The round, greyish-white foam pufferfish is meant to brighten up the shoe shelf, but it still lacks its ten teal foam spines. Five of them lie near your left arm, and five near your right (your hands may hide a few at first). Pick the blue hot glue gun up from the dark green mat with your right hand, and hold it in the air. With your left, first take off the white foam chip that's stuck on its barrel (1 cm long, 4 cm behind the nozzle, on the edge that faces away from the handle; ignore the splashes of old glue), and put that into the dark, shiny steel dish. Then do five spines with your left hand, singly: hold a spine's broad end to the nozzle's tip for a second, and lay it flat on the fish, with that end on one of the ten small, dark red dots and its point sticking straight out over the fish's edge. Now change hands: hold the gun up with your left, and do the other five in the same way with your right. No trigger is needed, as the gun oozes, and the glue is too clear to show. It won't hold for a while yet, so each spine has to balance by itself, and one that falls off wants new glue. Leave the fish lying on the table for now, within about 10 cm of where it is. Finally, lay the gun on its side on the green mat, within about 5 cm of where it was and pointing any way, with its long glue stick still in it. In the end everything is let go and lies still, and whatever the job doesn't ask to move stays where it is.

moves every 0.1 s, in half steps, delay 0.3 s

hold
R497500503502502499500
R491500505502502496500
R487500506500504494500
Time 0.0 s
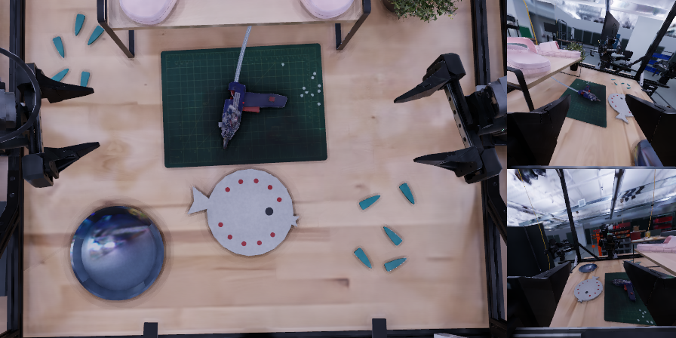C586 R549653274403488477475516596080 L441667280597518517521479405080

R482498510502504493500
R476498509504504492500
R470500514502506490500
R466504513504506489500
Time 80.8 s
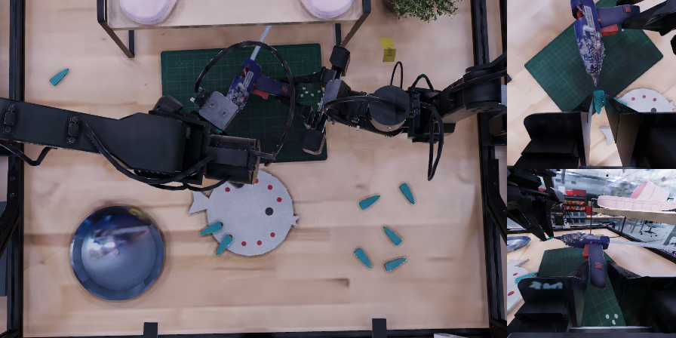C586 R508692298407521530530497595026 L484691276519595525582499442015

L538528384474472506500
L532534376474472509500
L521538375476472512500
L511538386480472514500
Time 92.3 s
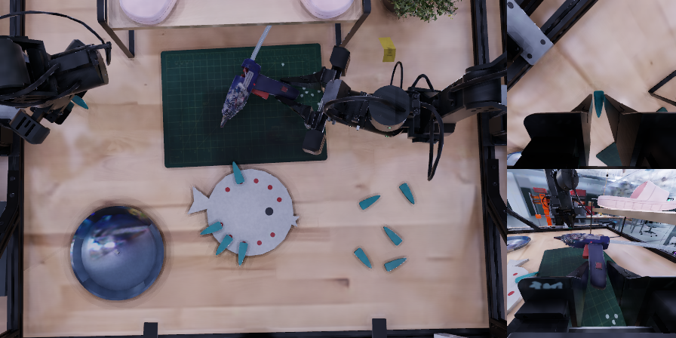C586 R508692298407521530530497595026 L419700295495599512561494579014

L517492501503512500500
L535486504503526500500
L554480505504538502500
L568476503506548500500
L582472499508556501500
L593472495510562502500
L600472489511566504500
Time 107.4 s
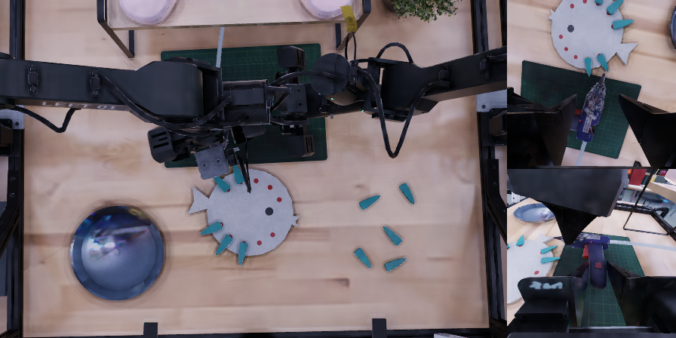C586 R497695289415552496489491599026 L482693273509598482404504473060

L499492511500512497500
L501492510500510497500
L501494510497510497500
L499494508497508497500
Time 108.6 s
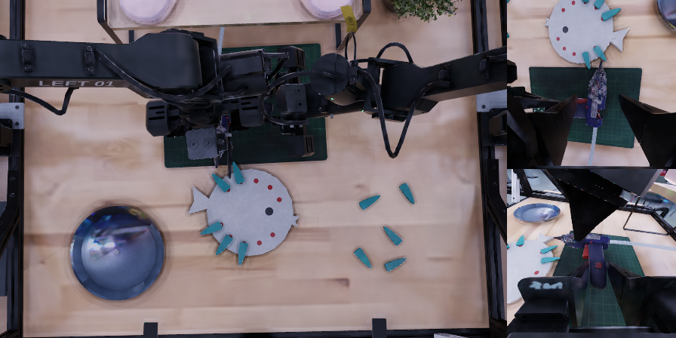C586 R497695289415552496489491599026 L482691279510597478401509491060

L501496507499506498500
L502496509500508497500
L501496507500508497500
hold
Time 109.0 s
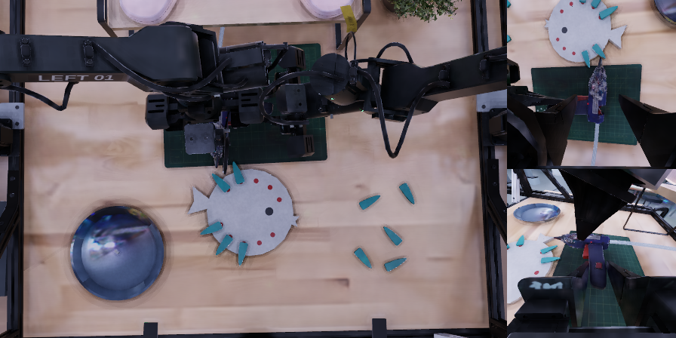C586 R497695289415552496489491599026 L482690281511597477401510495060

hold
hold
hold
hold
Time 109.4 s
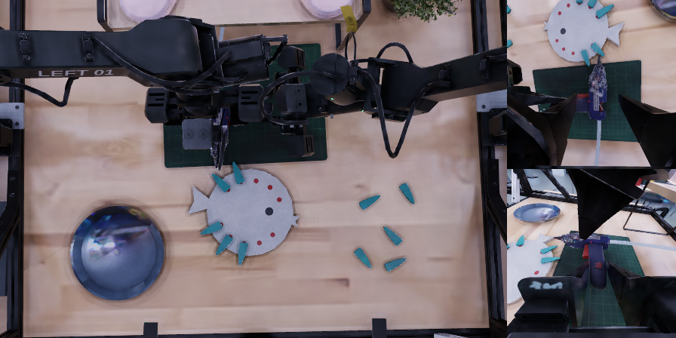C586 R497695289415552496489491599026 L482690282511597477401511500060

L502508499500500500487
L502516496500500500487
L502520496500500500491
L500516494
L502514496
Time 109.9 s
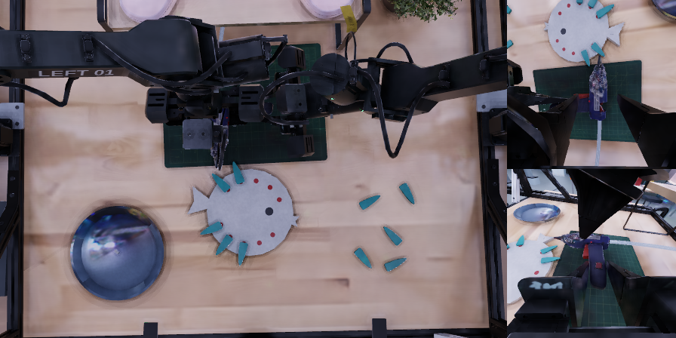C586 R497695289415552496489491599026 L482690282511597476401511500055

L500514497
L500514497
L500512497
L500510497
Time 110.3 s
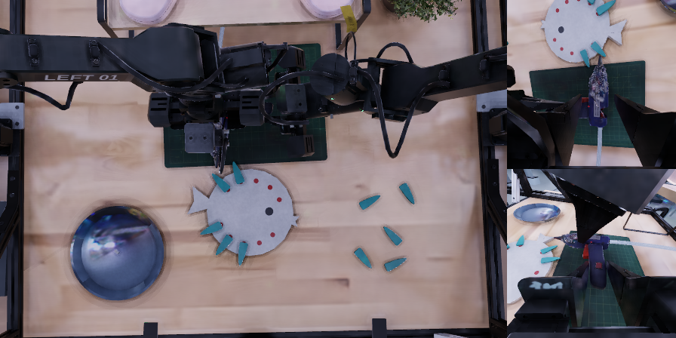C586 R497695289415552496489491599026 L483693281511597476401511500047

L500510500
L502510499
L502508499
L500508497
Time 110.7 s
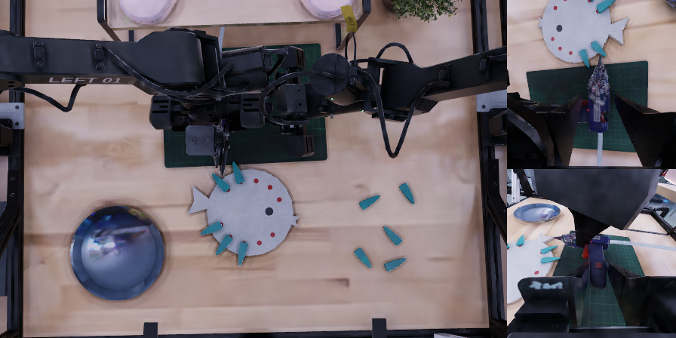C586 R497695289415552496489491599026 L483695280511597476401511500047

L500510497
L502510499
L502510499
L500510500
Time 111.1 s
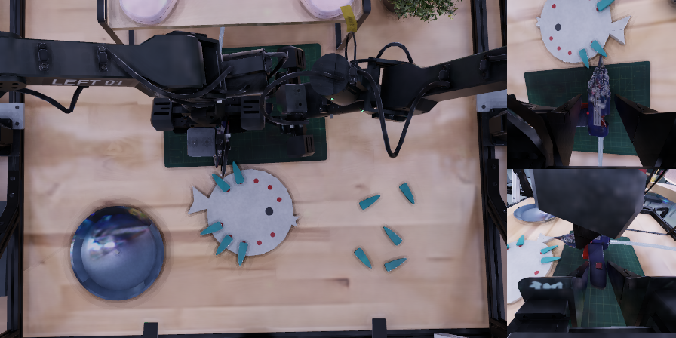C586 R497695289415552496489491599026 L483697280511597476401511500047

L500508497
L500508497
L499506498500500500460
L498502501500500500460
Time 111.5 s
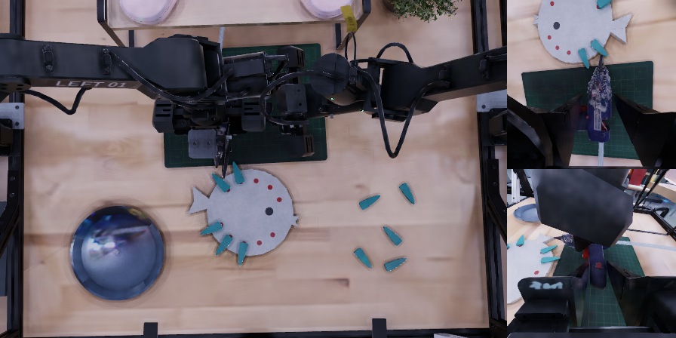C586 R497695289415552496489491599026 L483699279511597476401511500047

L497502500498500501467
L500500500500500500468
L498502501501500502468
hold
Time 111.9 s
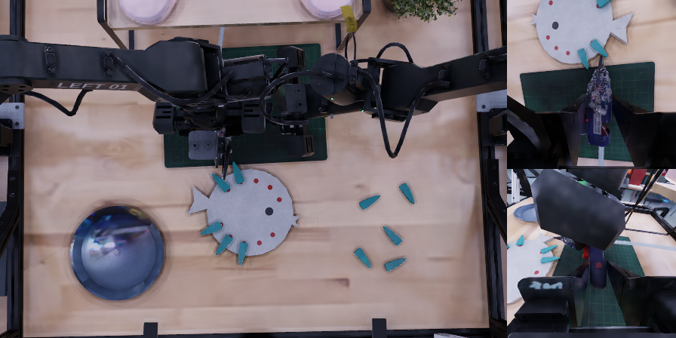C586 R497695289415553496489491599026 L483699279511597476401511500033

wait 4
R500498500500500500521
R500500500500500500521
R500498500500500500518
hold
hold
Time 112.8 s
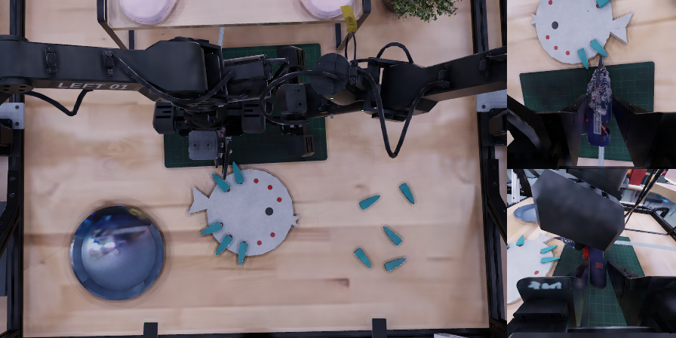C586 R497695289415552496489491599027 L483699279511597476401511500033

hold
hold
R510494499
R521488500
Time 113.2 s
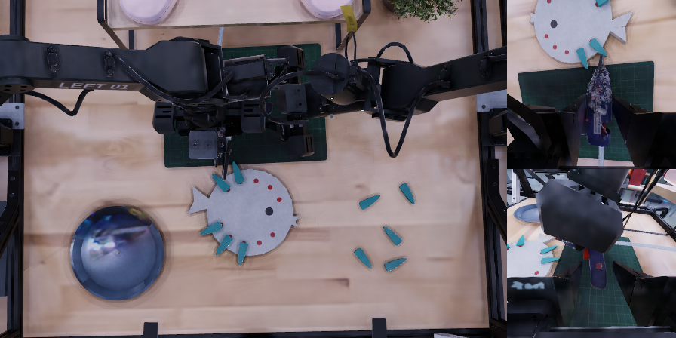C586 R497694289415552496489491599045 L483700279510597477401511500033

R525486502
R525486502
R527486501
R518490500
R514486498500500500489
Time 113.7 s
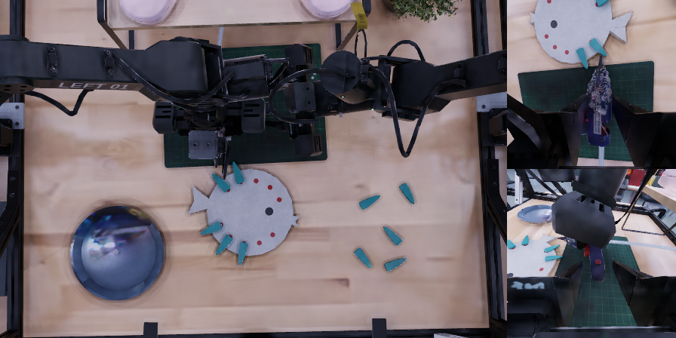C586 R501692289415552496489491599045 L483700279510597477401511500033

R516480500499500498489
R518478500500500497492
R518476503
R511486501
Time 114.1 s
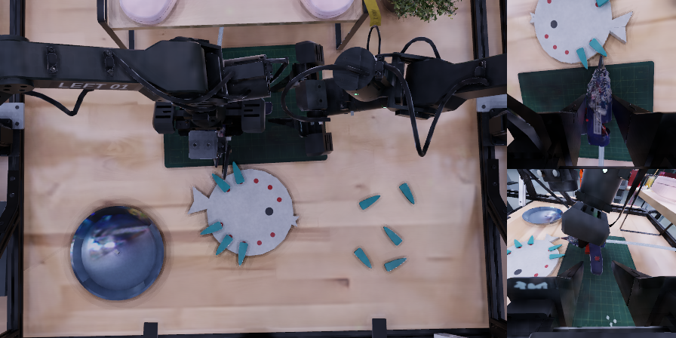C586 R504689289415552496489491599039 L483700279510597477401511500033

R506494500
hold
hold
hold
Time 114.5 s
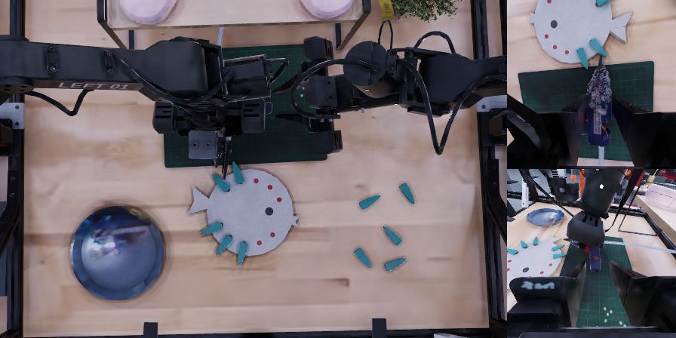C586 R507685290415553496489491599034 L483700279510597477401511500033

hold
R502502499
R504506492495502497500
R509514482488502492500
R512518471481504487500
R517524465476506484500
R522528458475508479500
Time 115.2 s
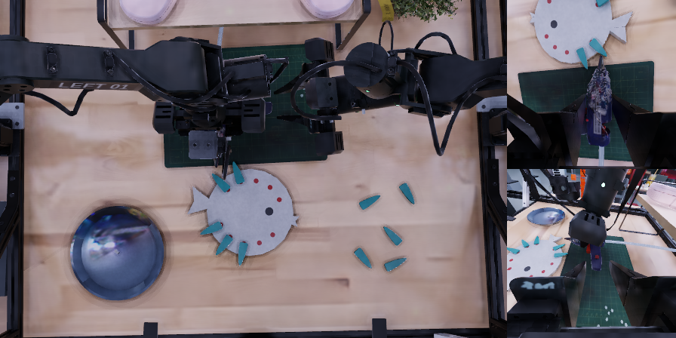C586 R508686289416554495489493599034 L483700279510597477401511500033

R530532451471510475500
R536534449470514470500
R542534447469516469500
R549536446469518466500
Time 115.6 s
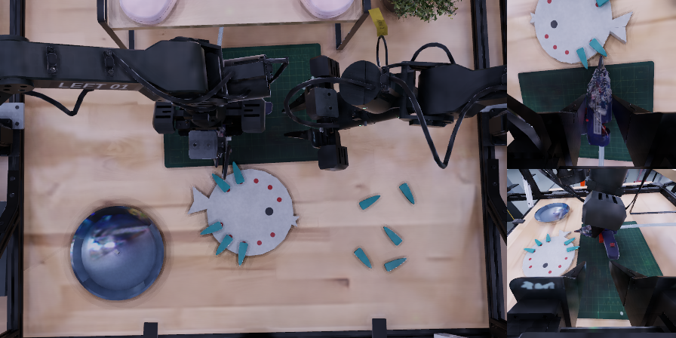C586 R512690281423563489494510599034 L483700279510597477401511500033

R556536445471520462500
R563534447474524459500
R567530452477526460500
R571528456482528460500
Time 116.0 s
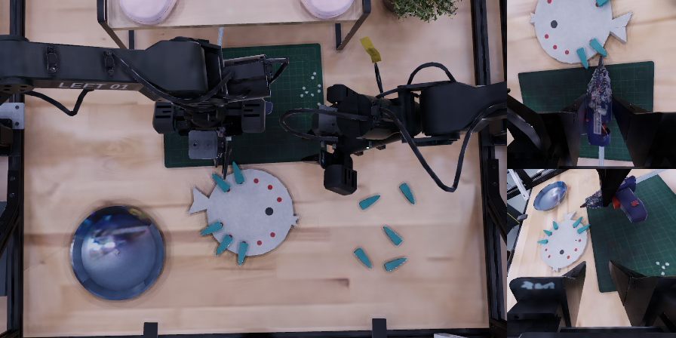C586 R521697271438576483511530595034 L483700279510597477401511500033

R574526461485530460500
R577522467489530462500
R577518474493532461500
R577516480498532463500
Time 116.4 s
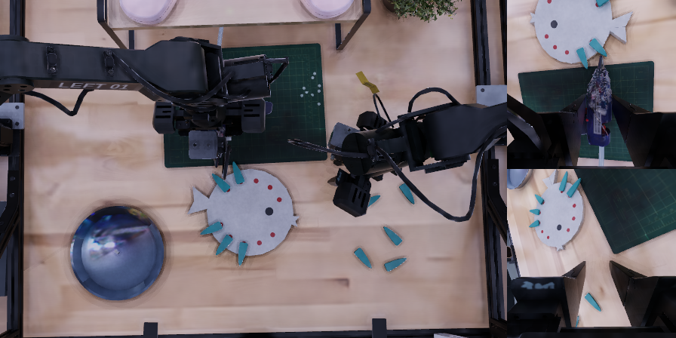C586 R535703261458589482537535586034 L483700279510597477401511500033

R572510486501530467500
R568508490504528471500
R563504494507526474500
R558502498508524478500
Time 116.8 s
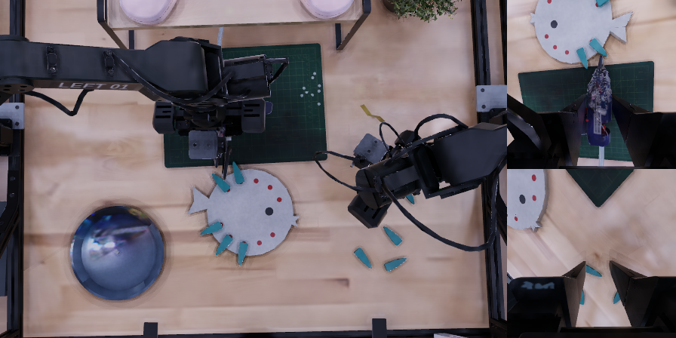C586 R550706256478597486563525573034 L483700279510597477401511500033

R550500500507522481500
R541498502508520485500
R533496501507514489500
R524498503505510493500
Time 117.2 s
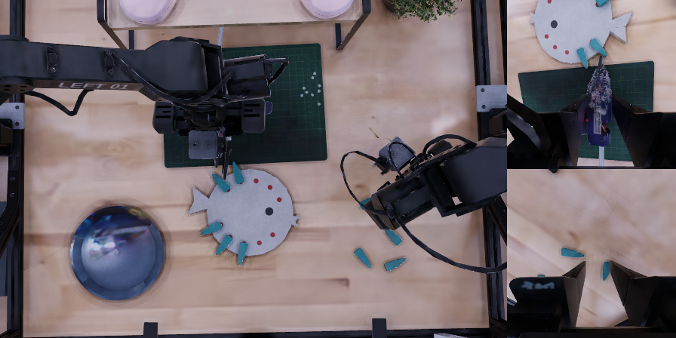C586 R563706255493600494579509561034 L483700279510597477401511500033

R513498503502506496500
R506500500
hold
hold
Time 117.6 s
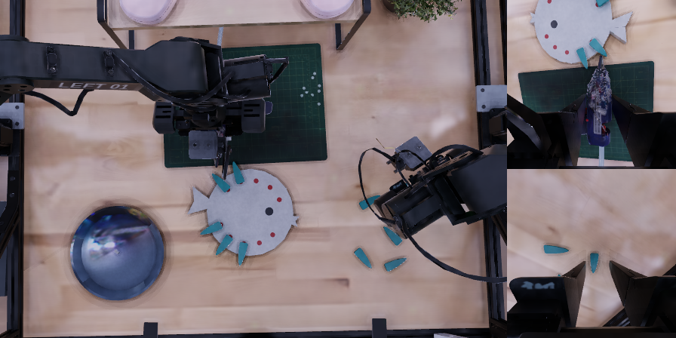C586 R568706256500600499584501554034 L483700279510597477401511500033

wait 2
L503500500500500497490
L505502503500498494490
L508504506501494489490
L513506512501490483490
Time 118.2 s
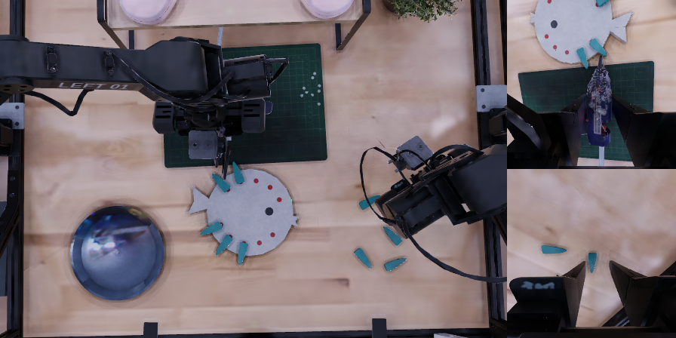C586 R569706256500600499585500553034 L483700279511597477401511500033

L517506517503488479490
L517506520505486475490
L516502523504484471490
L515500521503484469490
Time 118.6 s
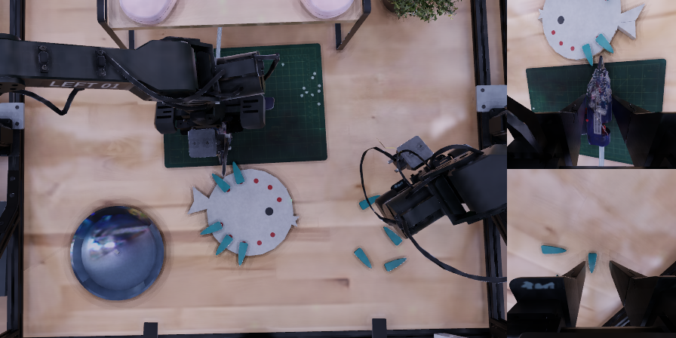C586 R569706256500600499585500553034 L485701281520595478402520495033

L514496522503482466490
L509492524503482466490
L505488522503484466490
L500484521501484467490
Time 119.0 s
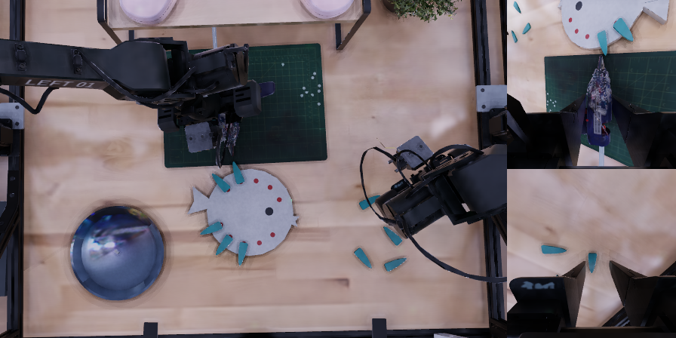C586 R569706256500600499585500553034 L488701285541590484409539486033

L497482518501486470490
L494480518500486472490
L493480514501488473490
L493482514500490479490
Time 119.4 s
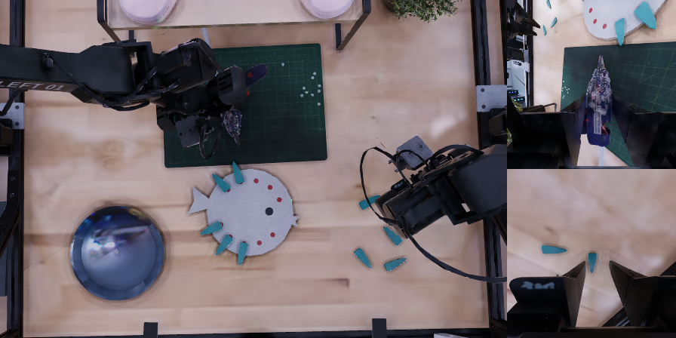C586 R569706256500600499585500553034 L489699289561578491422558477033

L492488509501494486490
L497492505501496492490
hold
hold
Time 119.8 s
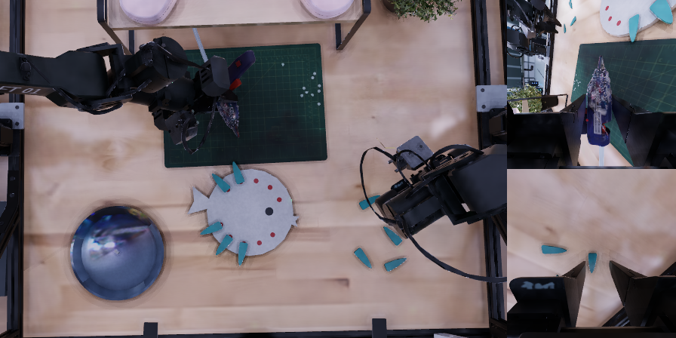C586 R569706256500600499585500553034 L487695292574568496434570472033

hold
hold
hold
R496508498501504502493
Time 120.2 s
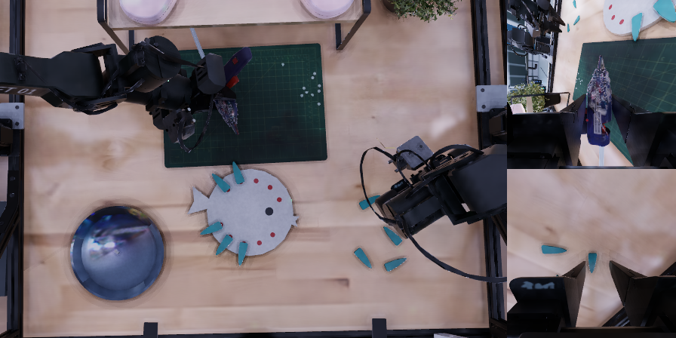C586 R569706256500600499585500553034 L487695292575566497437572471033

R493518495501504502493
R493522495501506502495
R495516497
R497514500
R497514500
R500514500
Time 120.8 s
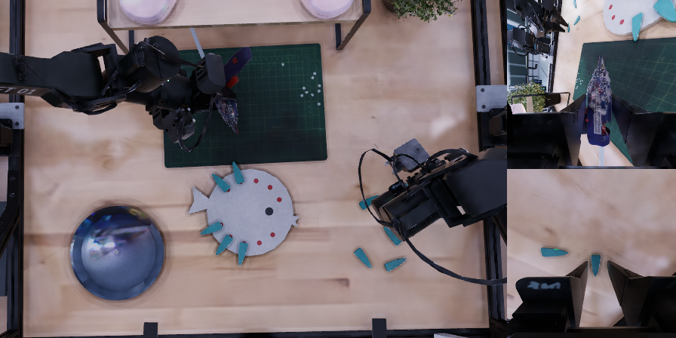C586 R568708255499600499586501551028 L487695292575566497437572471033

R500506500500500500482
R501502502500500500482
R500502500500500500488
R501502502502500499495
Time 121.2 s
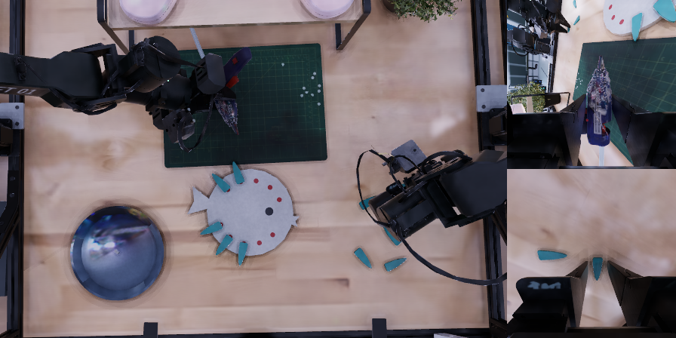C586 R568711255499600499586501550024 L487695292575566497437572471033

hold
hold
R500490500500500500505
R501478502
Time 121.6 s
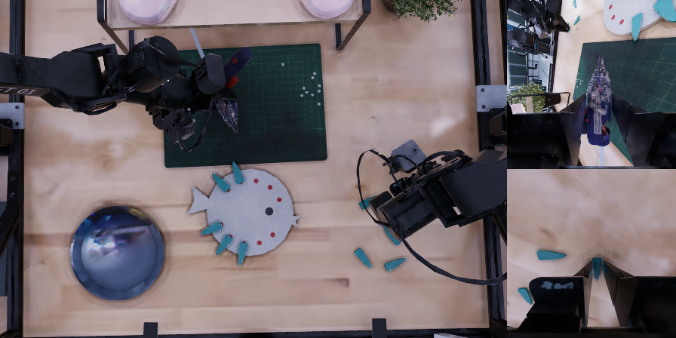C586 R568711255499600499586501550014 L487695292575566497437572471033

R500470500
R501470502
R500478500
R499488498
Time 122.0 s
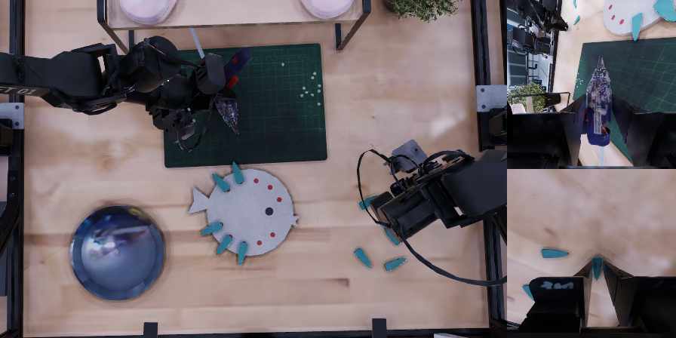C586 R568708255499600500586501550014 L487695292575566497437572471033

hold
hold
hold
hold
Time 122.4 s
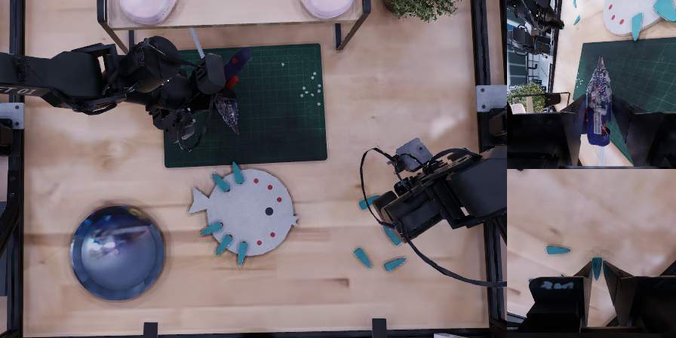C586 R568705255500600500586500550014 L487695292575566497437572471033

hold
R493500501501500502500
R469492500504498505500
R438484500509496511500
R406478503511494517500
R383474507517494520500
R365472514520494520500
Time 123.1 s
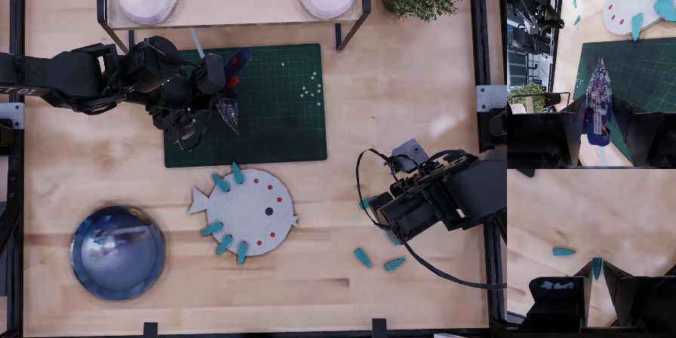C586 R564704255497600501586502551014 L487695292575566497437572471033

R353472524524494522500
R348474534525494521500
R350478542530494520500
R360480547530496517500
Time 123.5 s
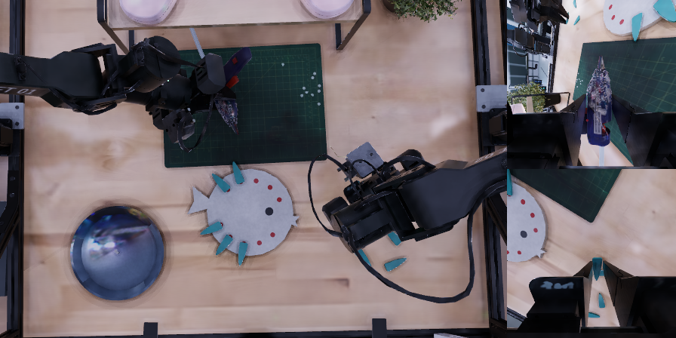C586 R543700256486598510584507554014 L487695292575566497437572471033

R374484556527498514500
R390488553525500511500
R413494549522500508500
R437494540518500506500
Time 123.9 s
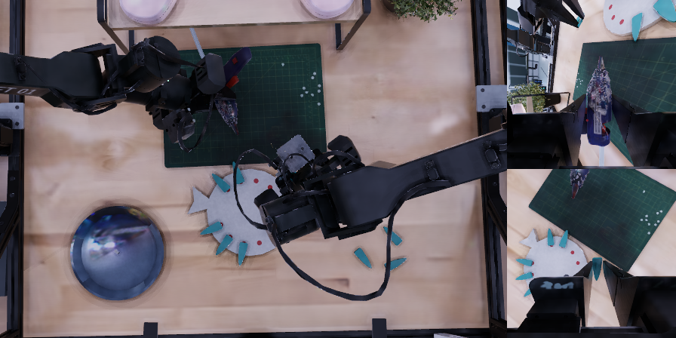C586 R510695265471591529580506560014 L487695292575566497437572471033

R464498525511500504500
R485500510
hold
hold
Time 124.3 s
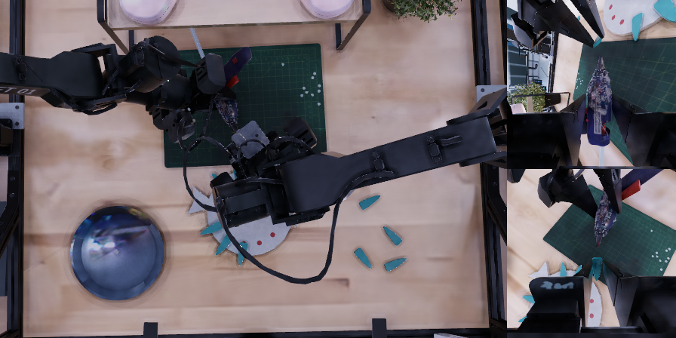C586 R495694273467585540579502561014 L487695292575566498437572471033

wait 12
R498502504
R498504507499502498500
R498504510
R498506507
R501504504
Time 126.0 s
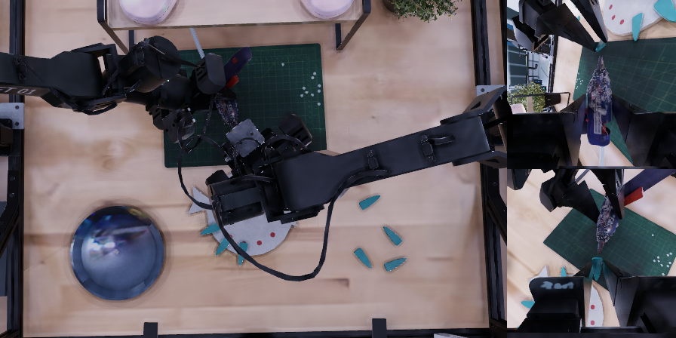C586 R493695275466584542579502561014 L487695292575566498437572471033

R500502506
R497498505
R495496507
R497498505
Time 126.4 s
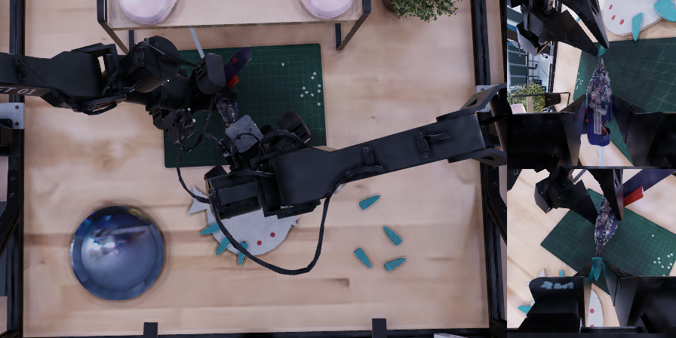C586 R493696276467585542580502561014 L487695292575566498437572471033

hold
hold
hold
hold
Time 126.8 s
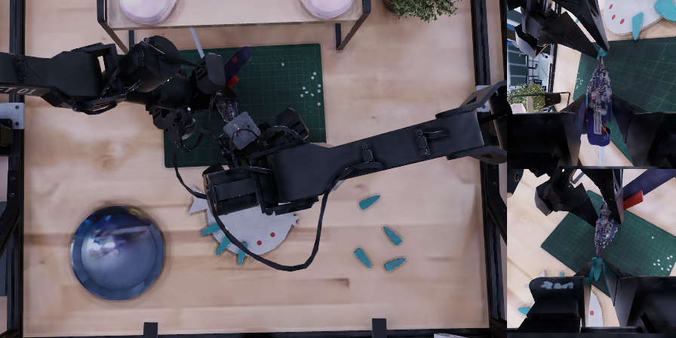C586 R492695277467585541580502561014 L487695292575566498437572471033

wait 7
R505506493498494494500
R517518473493480482500
R532530447487464469500
R546538425479450460500
R557538416474442457500
R564534415472440458500
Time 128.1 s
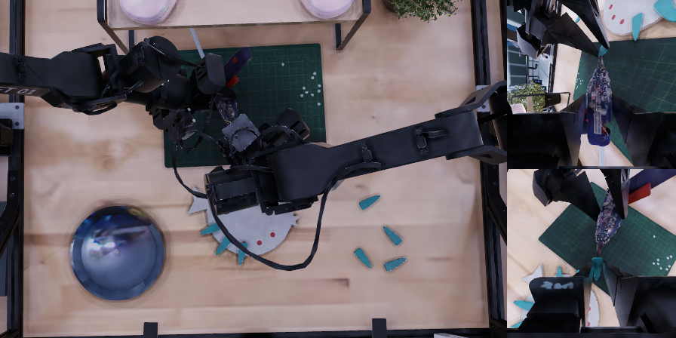C586 R493696276469587539577499564014 L487695292575566498437572471033

R563526423473446462500
R555514438476458471500
R535508460482474481500
R514502486492490494500
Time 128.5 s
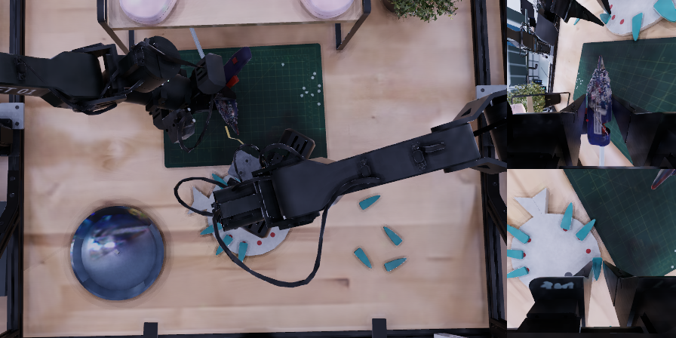C586 R506704258489599511542495591014 L487695292575566498437572471033

R502500496
hold
hold
hold
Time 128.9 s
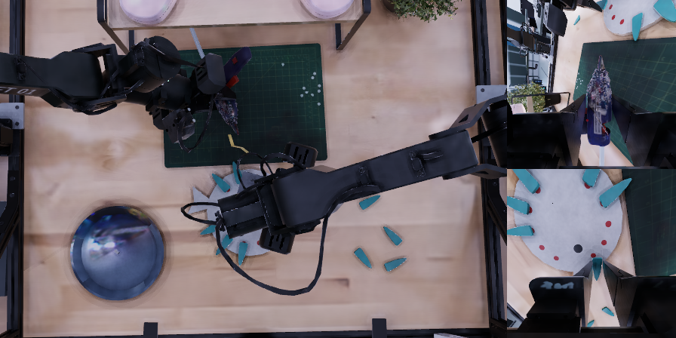C586 R512705251500600499527501596014 L487695292575566498437572471033

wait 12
R502500499503460500500
R503500500504422502500
R498500501504402502500
R500502500506402500500
R498508501503444500500
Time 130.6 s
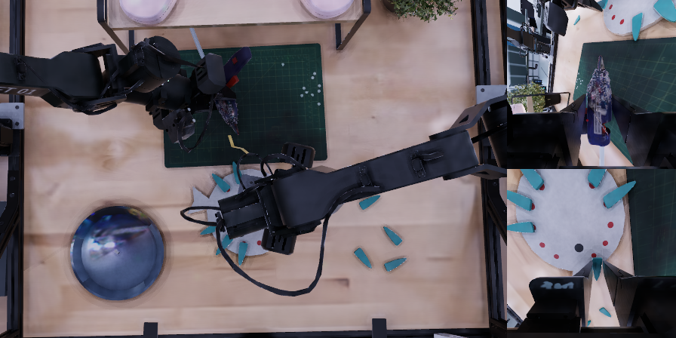C586 R512705251499600499512501599014 L487695292575566498437572471033

R500516503502482499500
R500518503
R500518503
R501512502
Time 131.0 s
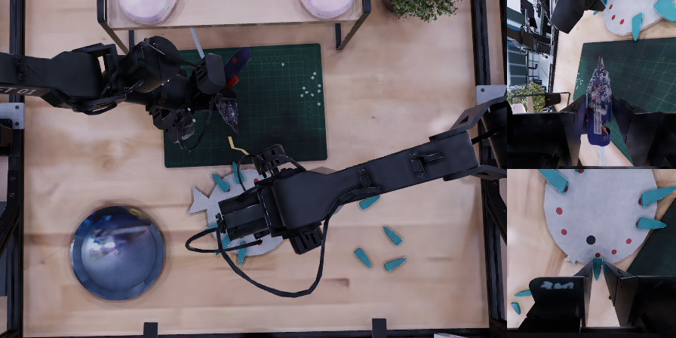C586 R512706251499600499459500591014 L487695292575566498437572471033

R501506502500500500514
R500502500500500500507
hold
hold
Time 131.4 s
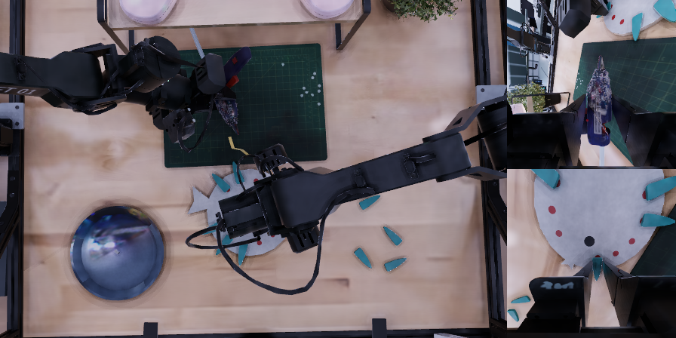C586 R512709252500600500461500592014 L487695292575566498437572471033

hold
hold
hold
R501490502
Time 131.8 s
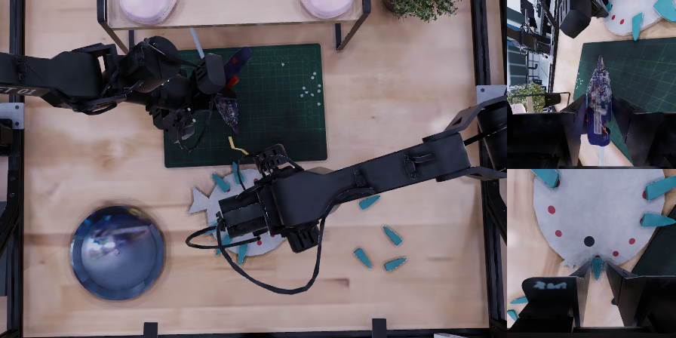C586 R512709252500600500461500592022 L487695292575566498437572471033

R500478500
R500472500500500500505
R500470500498500501505
R500474500
R503486500
R502494499
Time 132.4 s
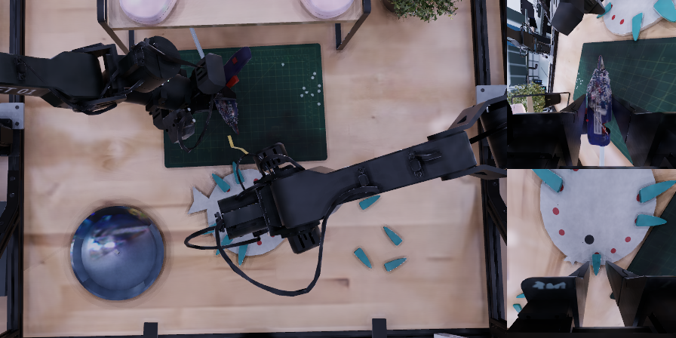C586 R512705252500600500461500592024 L487695292575566498437572471033

hold
hold
hold
R510502484
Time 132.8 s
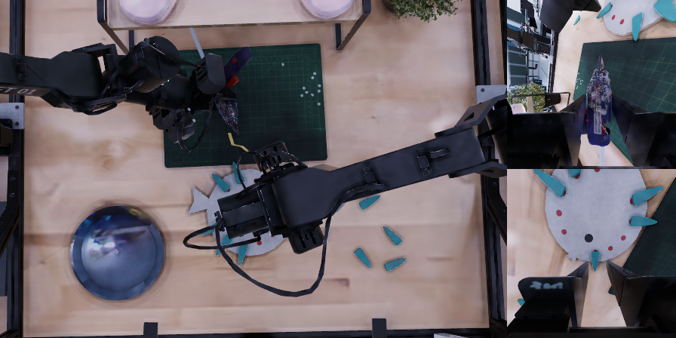C586 R512702252499600500461500592025 L487695292575566498437572471033

R540504448500498500500
R582510408499496498500
R622514384499496498500
R652518385499496498500
R663520402499496498500
R655520430499496498500
